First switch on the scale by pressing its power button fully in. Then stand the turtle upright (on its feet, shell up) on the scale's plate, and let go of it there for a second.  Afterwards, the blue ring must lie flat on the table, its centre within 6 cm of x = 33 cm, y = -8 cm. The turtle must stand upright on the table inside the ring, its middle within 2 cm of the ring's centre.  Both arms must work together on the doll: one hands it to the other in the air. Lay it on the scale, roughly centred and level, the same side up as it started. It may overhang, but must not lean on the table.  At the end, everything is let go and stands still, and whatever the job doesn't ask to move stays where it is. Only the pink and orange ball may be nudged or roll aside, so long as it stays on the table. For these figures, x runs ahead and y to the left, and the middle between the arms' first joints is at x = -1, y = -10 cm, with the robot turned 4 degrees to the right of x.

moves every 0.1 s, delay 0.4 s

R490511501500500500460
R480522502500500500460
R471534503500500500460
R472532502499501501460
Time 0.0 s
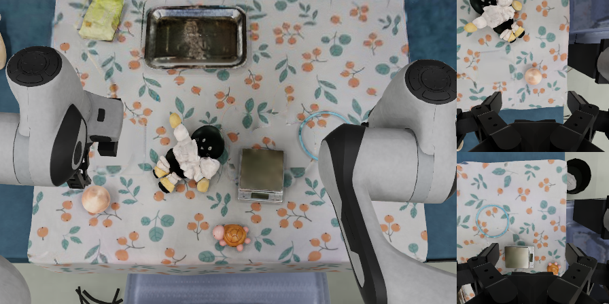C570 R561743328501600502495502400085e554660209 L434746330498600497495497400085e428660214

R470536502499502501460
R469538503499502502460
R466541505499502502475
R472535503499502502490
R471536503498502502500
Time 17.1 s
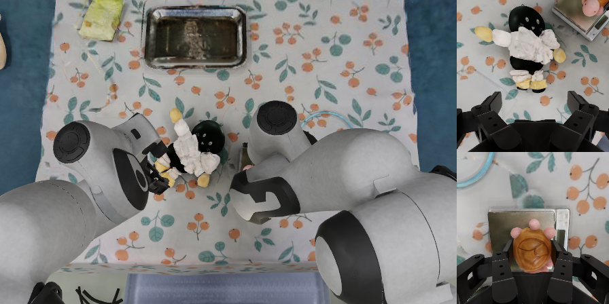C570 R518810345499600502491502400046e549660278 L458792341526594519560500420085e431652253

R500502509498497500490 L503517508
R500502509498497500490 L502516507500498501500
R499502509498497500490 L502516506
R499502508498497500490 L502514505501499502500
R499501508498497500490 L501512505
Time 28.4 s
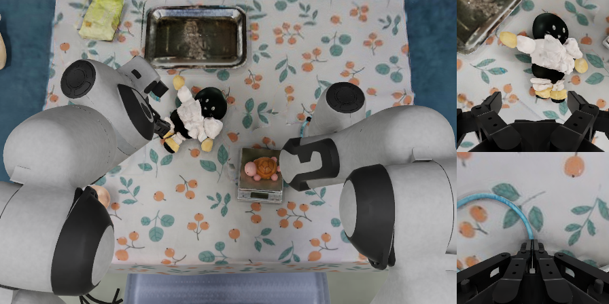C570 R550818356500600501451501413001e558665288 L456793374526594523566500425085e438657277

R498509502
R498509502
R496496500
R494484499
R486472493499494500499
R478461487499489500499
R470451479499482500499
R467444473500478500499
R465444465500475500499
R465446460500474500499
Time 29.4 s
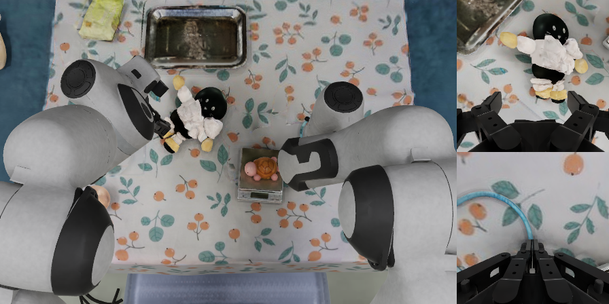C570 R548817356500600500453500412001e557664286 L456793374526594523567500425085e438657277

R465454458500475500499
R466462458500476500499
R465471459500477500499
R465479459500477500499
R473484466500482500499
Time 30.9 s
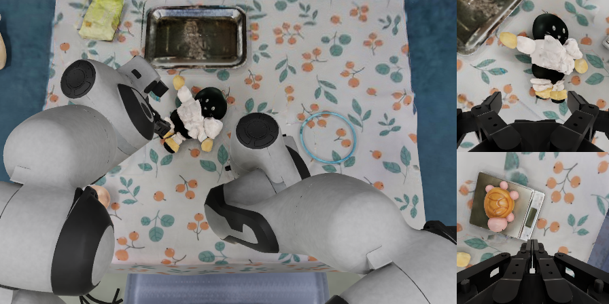C570 R508798330500600499526499404001e546654258 L456793374526594523566500425085e438657277

R483525480501481501499
R486530484500481501499
R489531488499484501499
R491527491498487501499
R493522494499491501499
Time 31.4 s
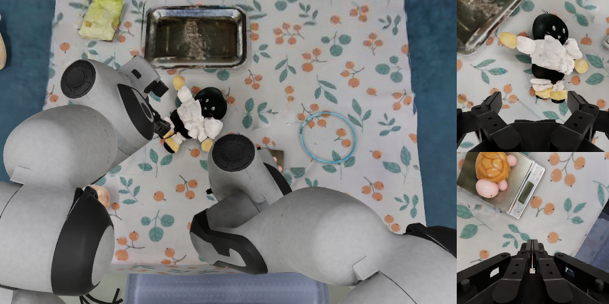C570 R499800322501600500544500410001e544654258 L456793374526594523566500425085e438657277

R494517497499494501499
R495513500500496500499
R495510501500496500499
R495509502500497500499
R495508502500497501499
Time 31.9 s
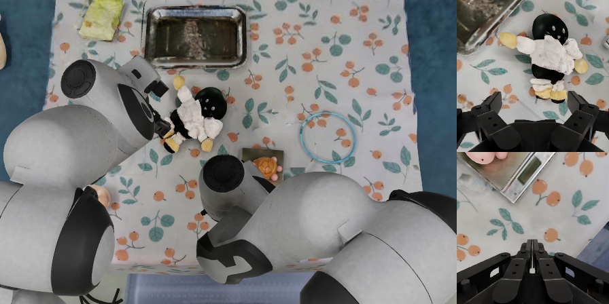C570 R495810317500600500560500420001e542657268 L456793374526594523566500425085e438657277

R495508502
R496507502500498500499
R497505502
R497502503
R497500504
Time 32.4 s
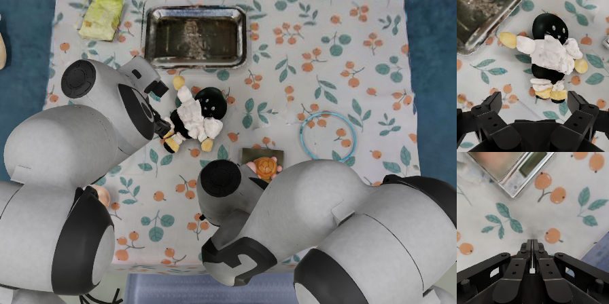C570 R494814316500600500564500423001e541659273 L456793374526594523566500425085e438657278

R498499504
R499498504
R499499504
R499499503
R500499502
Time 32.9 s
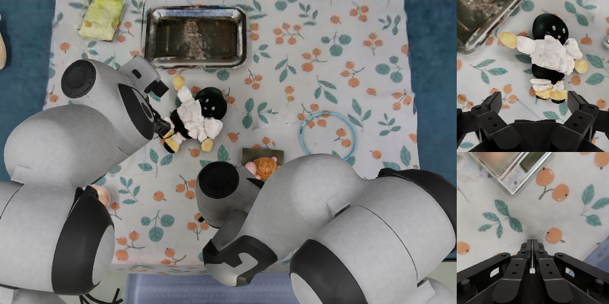C570 R494816316500600499565499424001e540660276 L456793374526594523566500425085e438657278

hold
hold
hold
R512488514500497500525
R524477529500495500525
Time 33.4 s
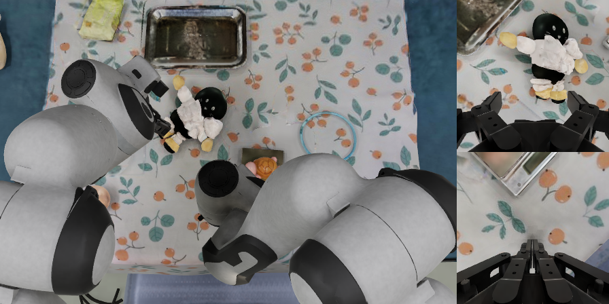C570 R493816317500600500565500424001e540660276 L456793374526594523566500425085e438657278

R536467542500492500523
R545458548500491499510
R546458544501492499500
R541462536501492498500
R533469525500493499500
R530477523499493499500
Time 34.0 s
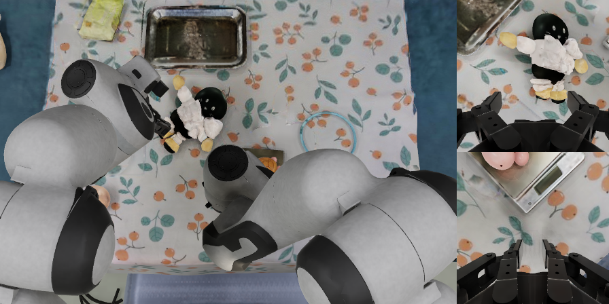C570 R498813325499600499568500427026e542659275 L456793374526594523566500425085e438657278

R531483525499493499500
R531486525498494499500
R533490528498494500500
R533494530498493500500
R531498531498493500500
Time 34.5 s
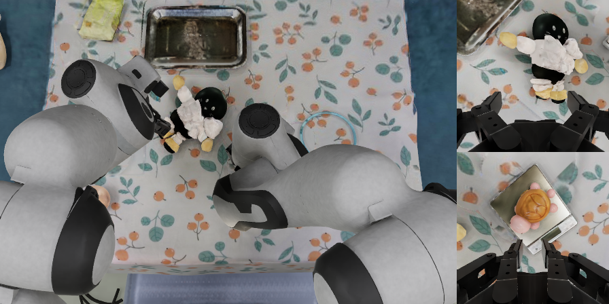C570 R511803341499600501574501433026e547657271 L456793374526594523566500425085e438657278

R531505532497493500500
R531510534497492500500
R529513533497492500500
R529517533497492501500
R528519533497492501500
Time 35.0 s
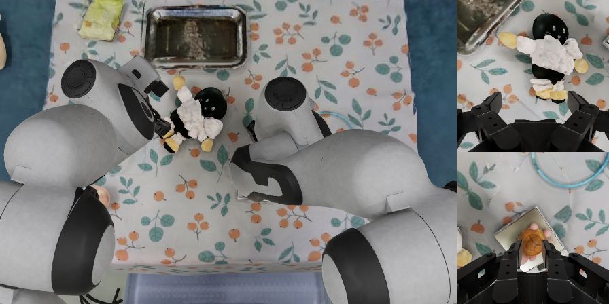C570 R522800353500600503578501437026e550657273 L456793374526594523566500425085e438657278

R527520532497491501500
R525520531498492500500
R521518527498492500500
R517515523498493500500
R513512519498494501500
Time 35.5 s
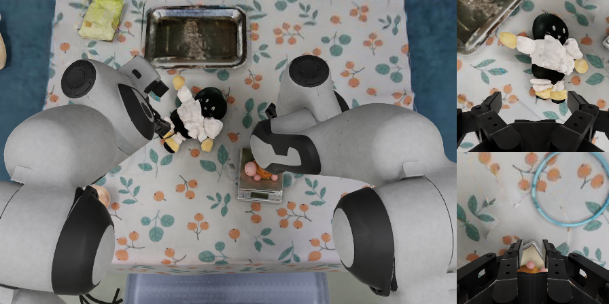C570 R532804364500600502581501442026e554661282 L456793374526594523566500425085e438657278

R511508516499495501500
R510505513499495501500
R507502509499495500500
R505502507499496500500
R504502505499496501500
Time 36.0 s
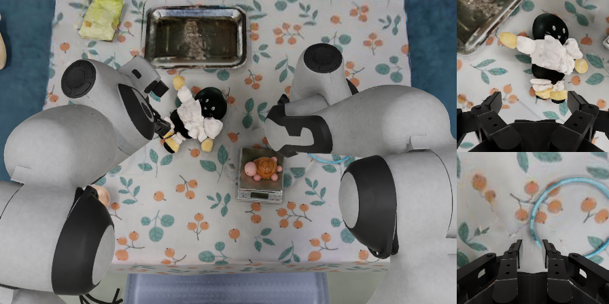C570 R540812373500600501585500447026e558668293 L456793374526594523566500425085e438657278

R504503505499497501500
R504504505499497501500
R505505505499497501500
R504503505499497501500
R502500504500497501500
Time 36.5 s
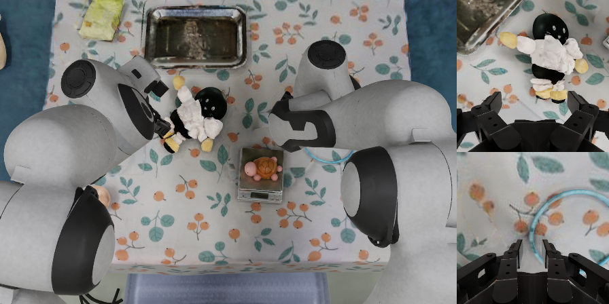C570 R542815377500600501586500449026e560671296 L456793374526594523566500425085e438657278

R501498503500497501500
R501496503500497501500
R501495502500497501500
R501495502500497501500
R501496501
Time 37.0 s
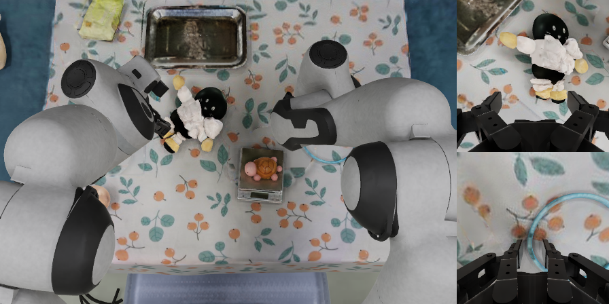C570 R543817378500600500586500449026e560672298 L456793374526594523566500425085e438657278

R500497500
R498497499
R498498498
R498498498
R499499498
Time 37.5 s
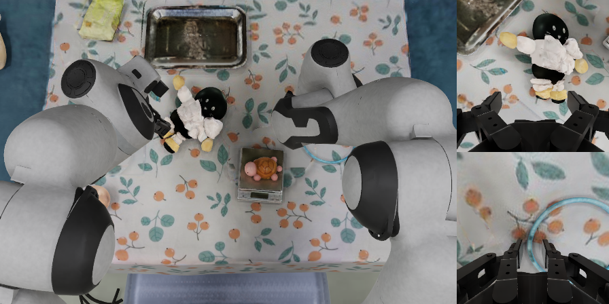C570 R544817379500600500587500451026e561673298 L456793374526594523566500425085e438657278

R500499498
hold
hold
hold
hold
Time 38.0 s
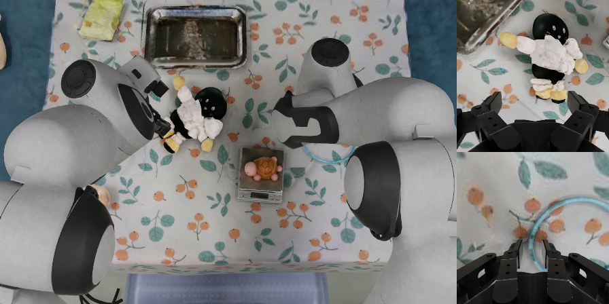C570 R544817378499600500587500451026e561673298 L456793374526594523566500425085e438657278

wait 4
R499501501
R499504501
R499505502
R499507502
R499508502
R499510502
